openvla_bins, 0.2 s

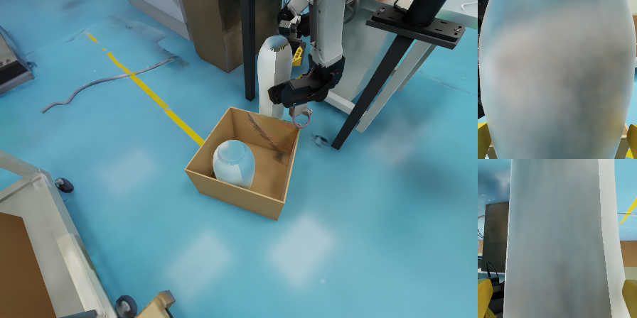R 168 -263 724, -34 -38 86, -89 42 -16, 94. L 151 -369 728, -45 81 -38, -89 -35 29, 94. Camera 870, -7 -50 -87

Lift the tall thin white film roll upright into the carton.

128 128 128 128 128 128 255 128 128 128 128 128 128 255
